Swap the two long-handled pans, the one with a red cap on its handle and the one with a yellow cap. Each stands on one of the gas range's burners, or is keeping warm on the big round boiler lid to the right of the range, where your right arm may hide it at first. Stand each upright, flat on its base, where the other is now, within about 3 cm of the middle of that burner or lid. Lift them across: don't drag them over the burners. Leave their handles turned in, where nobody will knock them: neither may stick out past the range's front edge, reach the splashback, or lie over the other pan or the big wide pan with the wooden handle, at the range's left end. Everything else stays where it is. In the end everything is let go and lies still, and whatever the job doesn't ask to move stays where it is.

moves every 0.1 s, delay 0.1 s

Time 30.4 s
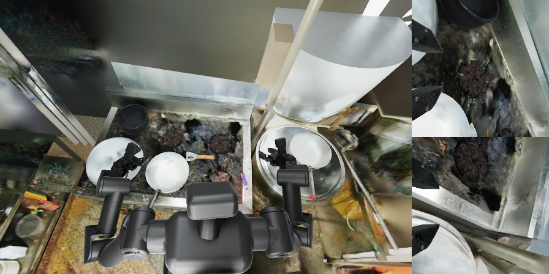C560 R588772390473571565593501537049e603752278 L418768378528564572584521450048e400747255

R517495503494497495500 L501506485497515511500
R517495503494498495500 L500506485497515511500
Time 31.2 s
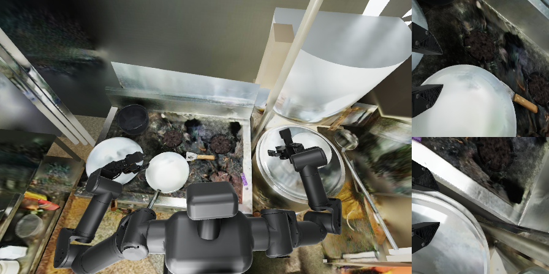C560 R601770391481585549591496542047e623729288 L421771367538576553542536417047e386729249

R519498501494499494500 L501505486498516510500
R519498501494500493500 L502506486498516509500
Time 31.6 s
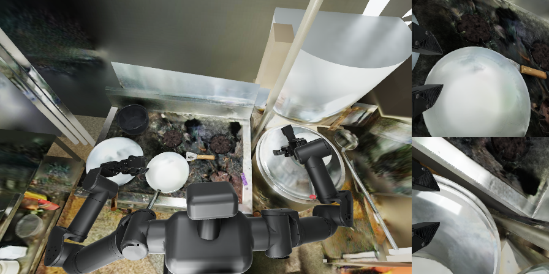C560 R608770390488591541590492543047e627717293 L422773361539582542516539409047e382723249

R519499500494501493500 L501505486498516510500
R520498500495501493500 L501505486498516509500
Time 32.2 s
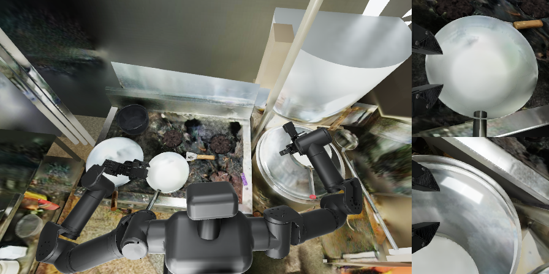C560 R619771389501596528590487542047e629704299 L424776352534590528475537411047e379716251

R519499499494502493500 L502506486499516509500
R519500499494503493500 L502506487499517510500
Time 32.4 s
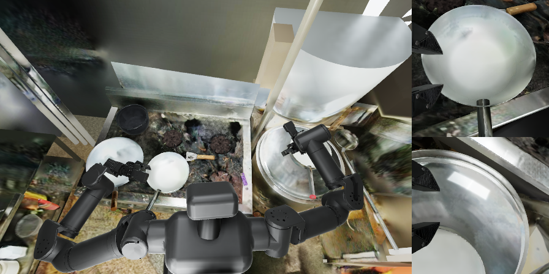C560 R621771388504597525590485542047e628701301 L424777349532591525465536413047e378714252

R518499499495503493500 L502505487500516510500
R510498500497501496500 L501503491500509505500
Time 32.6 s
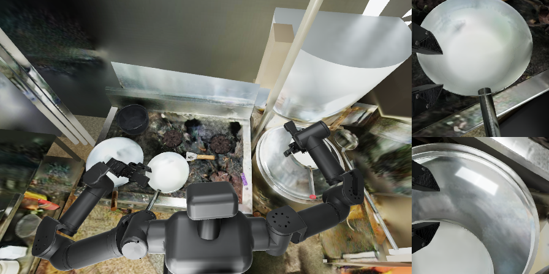C560 R626772387511598519590482540047e627697304 L424778346527594520449532420047e377712254

R509499500497501496500 L503503492500509504500
R510501499497502496500 L502503491500511506500
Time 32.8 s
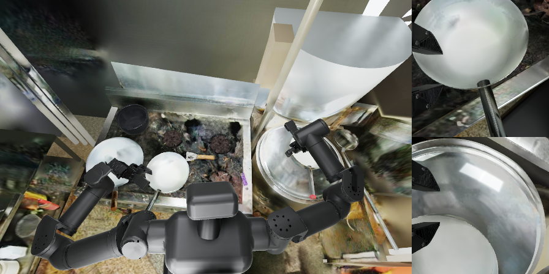C560 R628772387513598517590481540047e627694306 L425779344526595519444531423047e377711254

R509501499497502496500 L502504491499510506500
R505500500498501498500 L502502495500506503500
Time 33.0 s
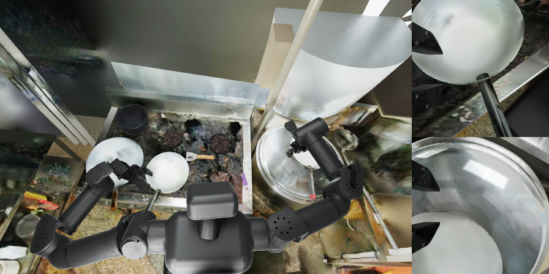C560 R630772387516598514590480539047e626693307 L425779343523596517437528427047e377710255

R504500500498501498500 L502502495500505503500
R506501500498502497500 L502503494500506503500
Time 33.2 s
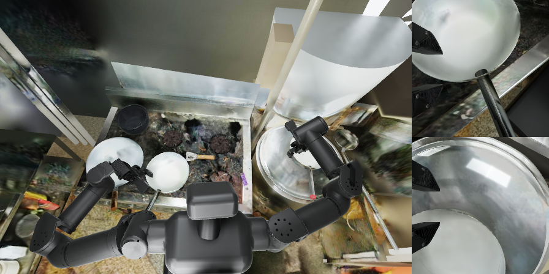C560 R631772386517598513590479539047e625692309 L425780342522596517434527430047e376709255

R507501500498502497500 L502503493500508504500
R507500499498501497500 L502503493500508504500
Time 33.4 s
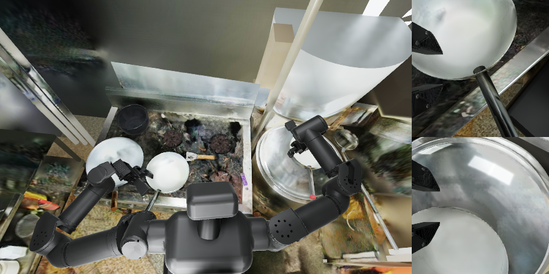C560 R632772386519598511590478538047e625691310 L426780341521597516431526432047e376709256

R505500499498501498500 L502502494500506503500
L501501497500503502500
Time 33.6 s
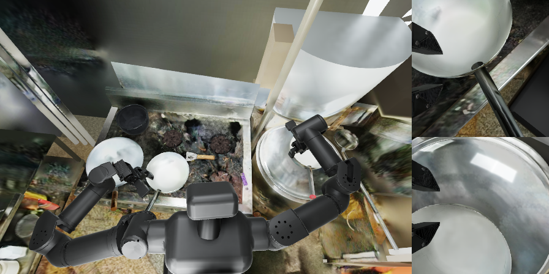C560 R633772386521597510590477538047e624690311 L426781340519597515426524437047e376708256

hold
hold
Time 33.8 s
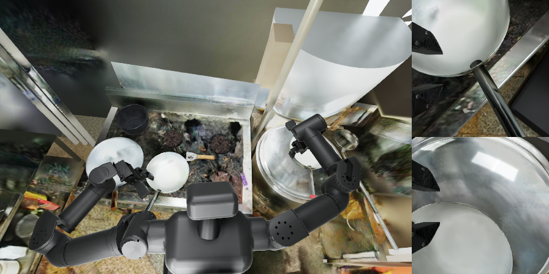C560 R634772386521597509590477537047e624690311 L426781339518597515426524437047e376708256

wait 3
R501511502500499500500 L500511500500499500500
R502522504 L500522500500498500500
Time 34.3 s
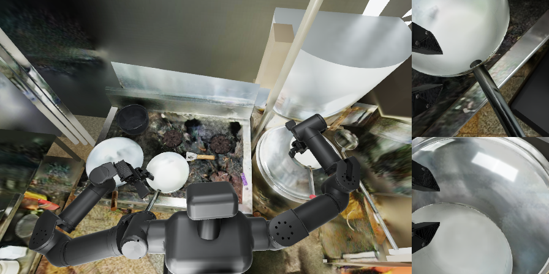C560 R633773387521597510590477538047e623691311 L426782340518597516426524437047e376708257

R505528502499499500500 L502528500
R507528501 L503528502
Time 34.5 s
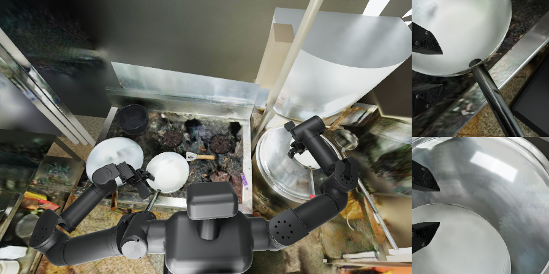C560 R634779388520597510589477539047e623692312 L427788340518597516427524436047e375706259

R507527501 L502526503
R506527501 L502525502
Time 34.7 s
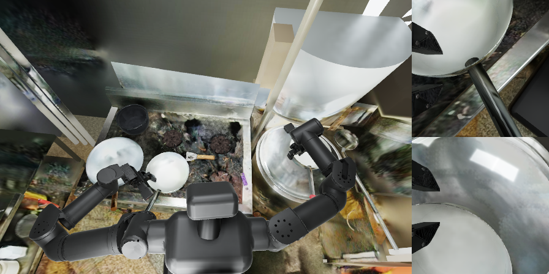C560 R635784388520597510589478539047e622694312 L428793341518597516427525436047e375702263

R504516500500499499460e498500503 L500515500499500501460
R502506499500499499460e499496501 L498506498498500501460
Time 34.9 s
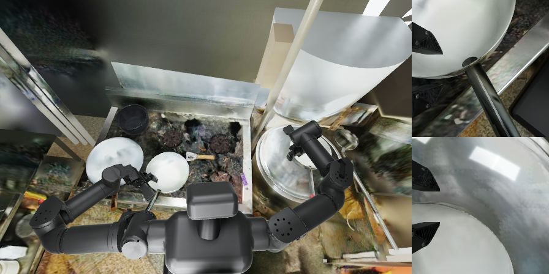C560 R636788388520598509589478539043e622695313 L428796341518597516427524436042e374699267

R503498501500500499463 L499501501500499499463
R502499501500500500481 L498500501500499500482
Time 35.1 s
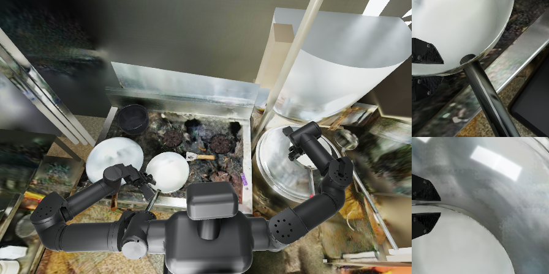C560 R636788388520597509589478540005e622694313 L428797341518597515427523436004e374697268

R502500501500500500495
R502499501
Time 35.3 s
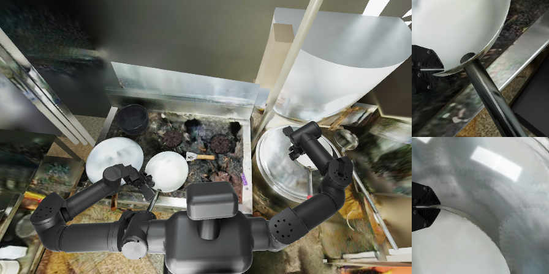C560 R636789388520598509589478540004e622694313 L428797341518597515427523436003e374697268

R502499501
R502499501
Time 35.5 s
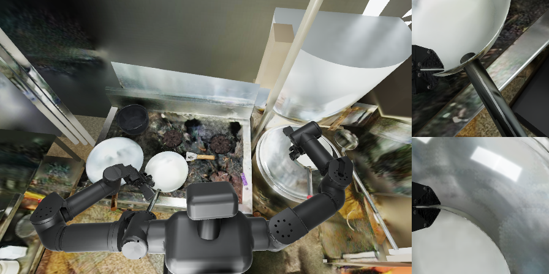C560 R636788388520598509589478540004e622694313 L428797341518597515427523436003e374698267

R502490501 L499491500
R501481501 L500482500
R503468503 L503469504
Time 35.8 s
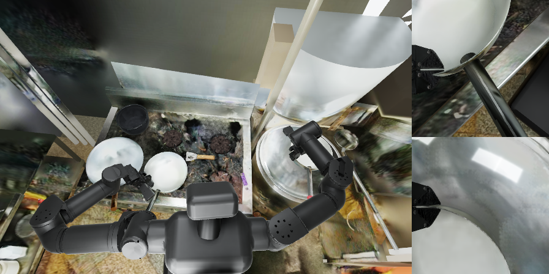C560 R636787387520598508589479540004e622693313 L427795340516598513427521435003e374700265

R503460504 L504459508503501498497
R503473505 L504472508503500498497
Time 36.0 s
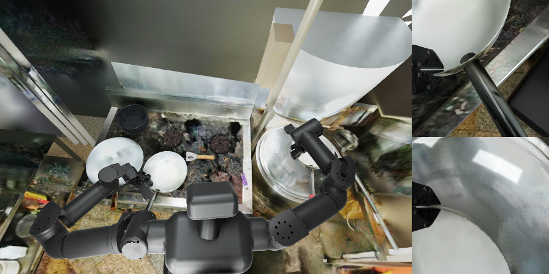C560 R636779387520598507589479540004e623691312 L427787339517598513427521435003e375704261

R502489505 L503488506
R502498501 L502496502
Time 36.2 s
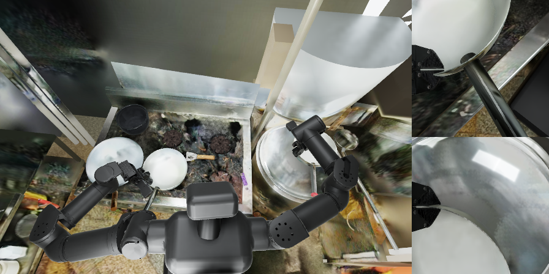C560 R636776388520598508589478540004e623689312 L427785340517598514427522435003e375706260

R501498501 L503496503
R502498502 L503496503
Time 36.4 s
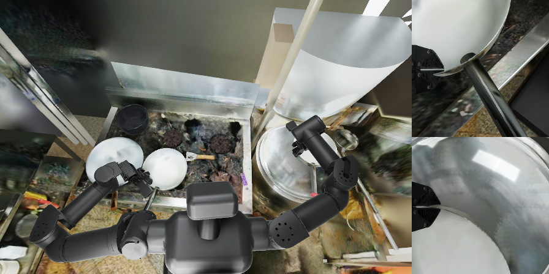C560 R636776388520598509589478540004e623689312 L427785341517597514427523435003e375706260

R502498502 L503497502
R502497502 L503497502
R502497502 L502497502
R502497502 L502497502
R502497503 L502497503
R502497503 L502497503
R502498502 L502497503
R502498502 L502497502
R502498502 L502497502
R502498502 L502497502
R501498502 L502498502
R501498502 L502498502
R501499501 L502498502
L502498501
L502498501
L502498501
L501498501
L501498501
L501498501
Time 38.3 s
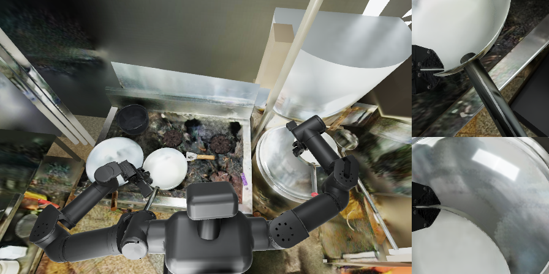C560 R636776388520597509589478540004e623689312 L428785341518597515427523435003e375706260

L501499501
L501499501
L501499501
L501499501
L515496504501504500497
L530493507501507500497
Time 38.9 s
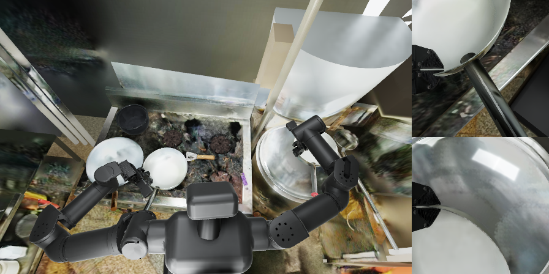C560 R636776388520597509589478540004e623689312 L428785341518597515427523436003e375704261

L529493505500508500497
L526497503499508501497
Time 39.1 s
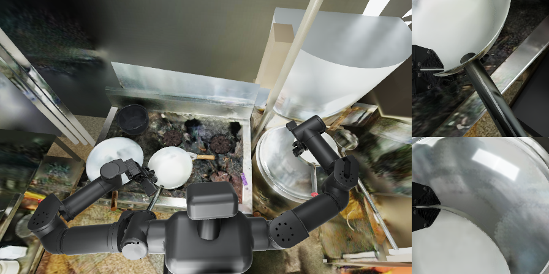C560 R636776388520597509589478540004e623689312 L437782343520597514423525441003e374694271

L530499505499508501497
L532500504499509502497
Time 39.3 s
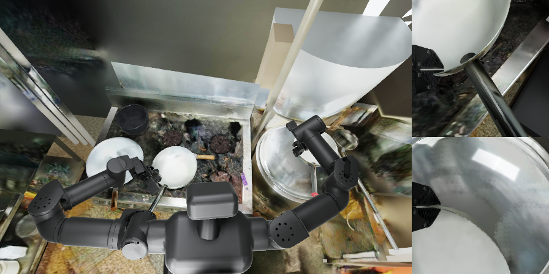C560 R636776388520597509589478540004e623689312 L443782344521597513420525445003e376684280

R491490494500496500497e504488494 L532501504500509501497
R482479488500491500497e509483487 L533500506500509501497
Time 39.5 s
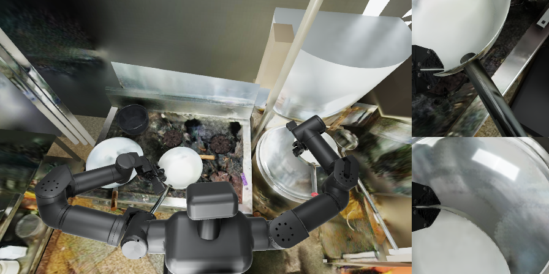C560 R635776387520598509589478540004e623688311 L448782345520597512418524448003e379678288

R479472488501489499497 L533500506500509501497
R477476487501488499497 L535500508500509500497
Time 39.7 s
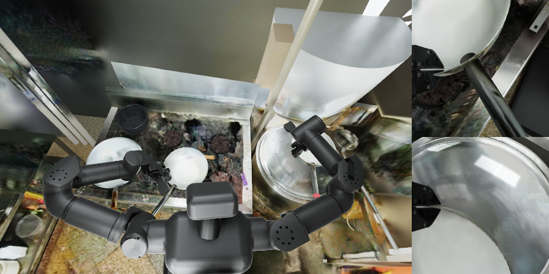C560 R630770384520597511585477548004e625685308 L456782346521597511414523455003e384673298

R473481484501487500497 L535501509500508500497
R474484484501488500497 L533500510500508500497
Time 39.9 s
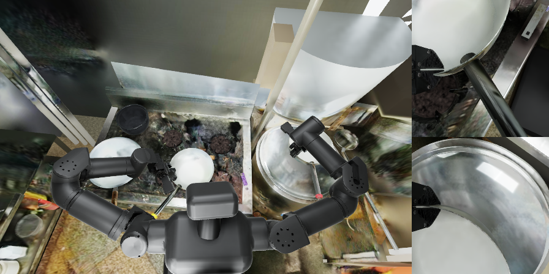C560 R626767382519597512581477554004e627684305 L462782346521597509412523458003e387672303

R475486484500487500497 L532500509500508500497
R474488484500486500497 L533500510501508500497
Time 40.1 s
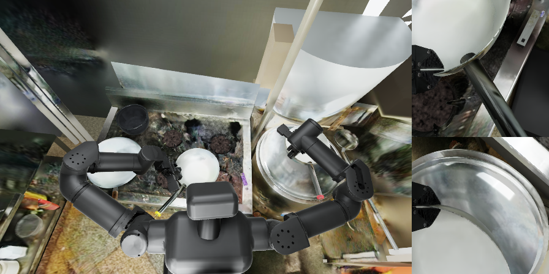C560 R621764378518597514576477561004e629683302 L468782348522597508410523463003e392671310

R472490483500485500497 L534501510501508500497
R472491482500485500497 L534501510500508500497
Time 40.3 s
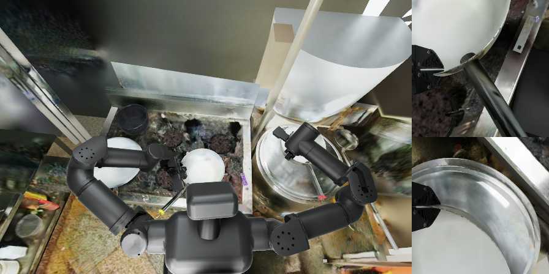C560 R614762374516597516568478570004e630682299 L477782349522597506407523470003e399670317

R471492482501484500497 L534503510500507500497
R471493483501484500497 L534504511501507500497
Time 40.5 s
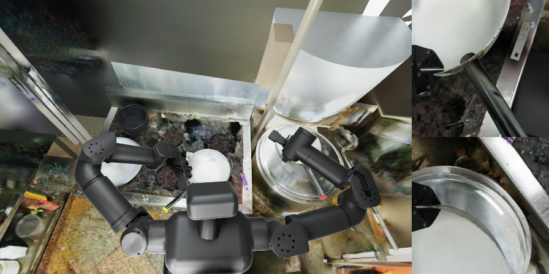C560 R609760371514597517562478575004e631682296 L482782350522597505406523474003e403670321

R470494483500483500497 L534506510501507500497
R470495483500483500497 L534508510500507499497
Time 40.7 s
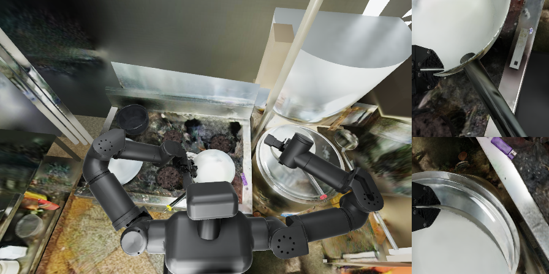C560 R601759367512597519550478584004e632682293 L490784352522597504405523480003e411671326

R470496483501483500497 L529515509500506499497
R470496483500482500497 L523521508500505500497
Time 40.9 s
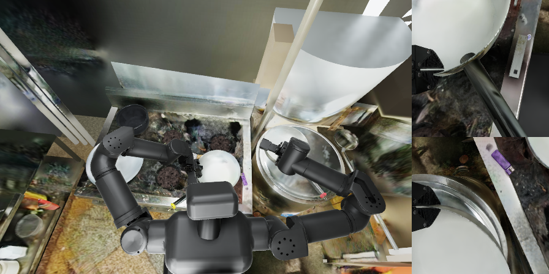C560 R595758364509597521539477589004e633683291 L497786353523597503404523484003e416673330

R469497484500481500497 L512524504500503500497
R469498485500481500497 L505523502
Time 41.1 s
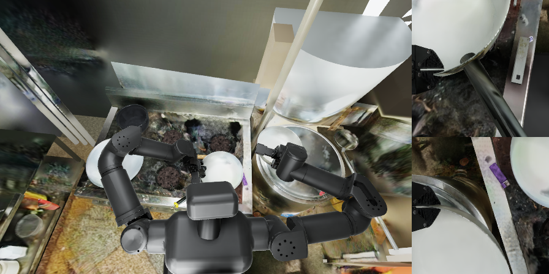C560 R589758361506597522527477594003e633684290 L500791354523597502404524487003e420676332

R469499486500481500497 L500518502
R469499487500481500497 L499514501
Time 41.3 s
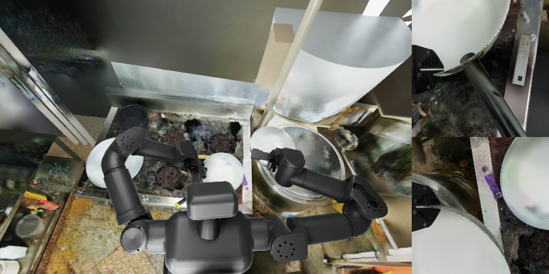C560 R582757358503597522513477596004e634684289 L500795354523597502404523486003e421679333

R469500488500481500497 L500507502501500500522
R469500489500481500497 L499503502501500500522
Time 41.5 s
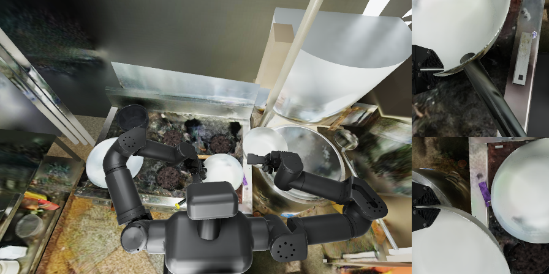C560 R575757356500597523500477597004e634684288 L500796354524597503404524486006e422680334

R470500491500481500497 L499500500500500501539
R470499492500480500497 L498499499500500501528
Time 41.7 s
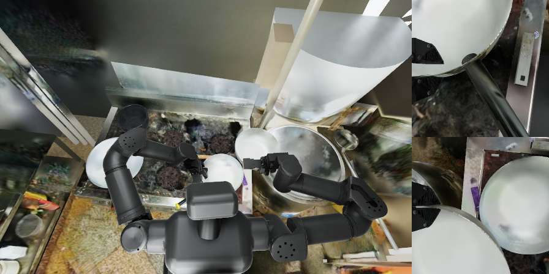C560 R569757355496597522486477596004e634684289 L500796354524597503404524486027e422680334

R472500494500482499497 L495484499500500500518
R473500495500483499497 L491471499500500500506
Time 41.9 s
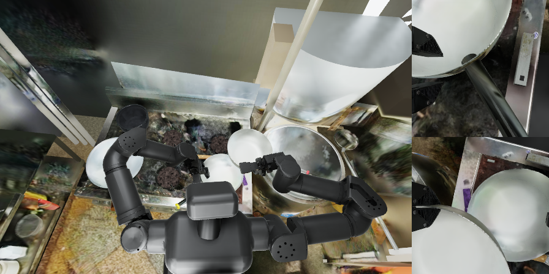C560 R563757353494597522474477594004e633683290 L500794354524597502404524486044e420678333

R480500497500488500497 L492474501
R481499499500488500497 L490477494500502501500
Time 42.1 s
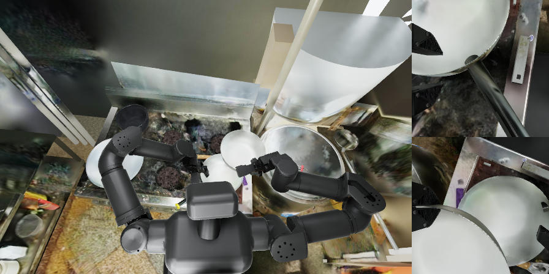C560 R558757352491597521464478591004e632681293 L498788354524597503404524486045e418674331

R476499500500485500497 L484476485500504501500
R480499500501488500497 L486481489
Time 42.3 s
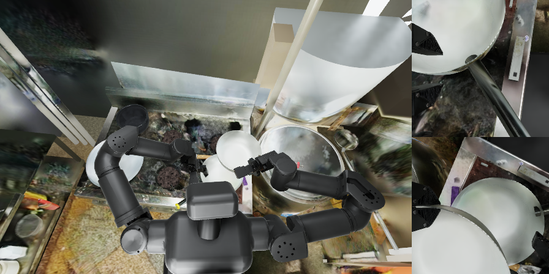C560 R553757352489597520455477586004e631680295 L496783351524597502404524489045e415671329

R479500501501488499497 L484490484500504501500
R471500501500483499497 L481494476499506501500
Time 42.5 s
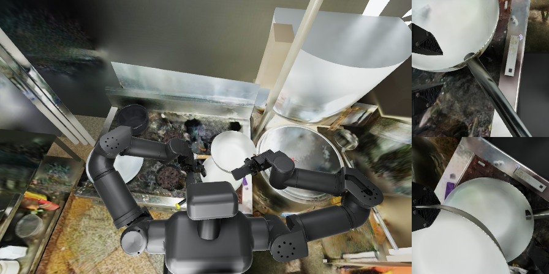C560 R549757352488597519448477583004e630677298 L493780349524597502403524492045e411669326

R466500501500481499497 L478494473499507501500
R467500503500482500497 L477493473500507501500
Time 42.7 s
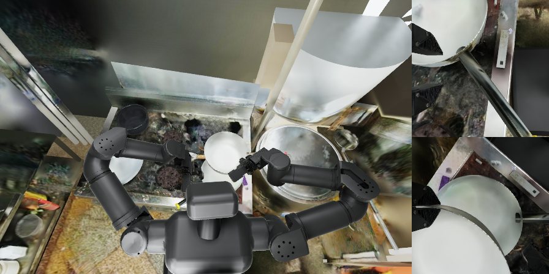C560 R542757353485597517437477574004e627674303 L489779343524597500403524497045e407667323

R466501504500482500497 L477493472500506501500
R467502505500482500497 L478493472500506500500
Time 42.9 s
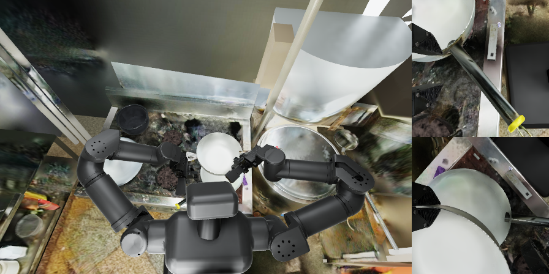C560 R535757353483597515428477565004e623672308 L485777338524597499403524502045e403666319

R467503505500483499497e477497527 L479494472500507500500
R467503506500484499497e475500527 L479494472499507501500
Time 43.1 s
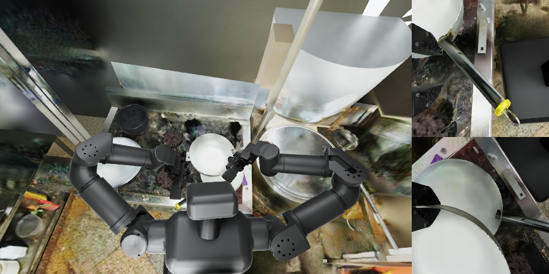C560 R528758355481597513420477556004e618671314 L481775332524597498403524507045e399665314

R465505505500484500497 L478493472499506501500
R466506506500484500497 L478493474500506501500
